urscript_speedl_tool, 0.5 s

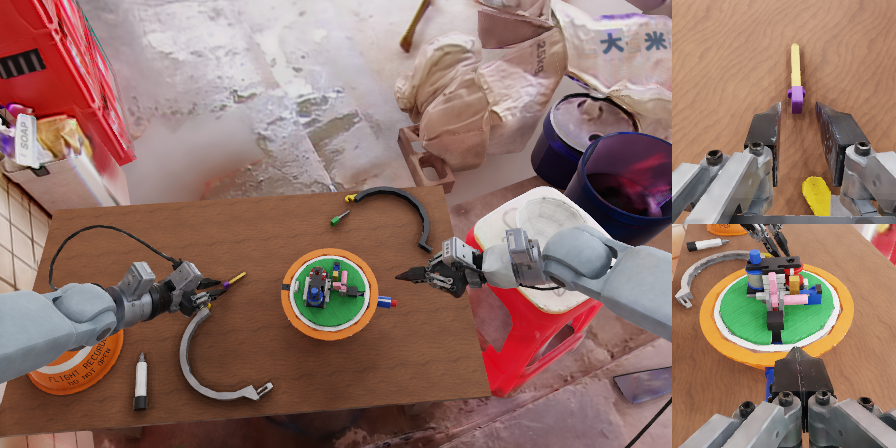R 119 779 334, -87 49 10, 11 -1 99, 0. L -249 909 366, 53 72 45, 65 0 -76, 23. Camera 1381, 0 87 50, 100 0 0

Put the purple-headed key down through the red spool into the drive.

speedl(in_tool([0.000, 0.000, 0.000, 0.00, 0.00, 0.00]), a=5) # right
rq_move(255) # right
speedl(in_tool([-0.001, -0.001, 0.018, 0.00, 0.00, 0.00]), a=5) # left
rq_move(199) # left
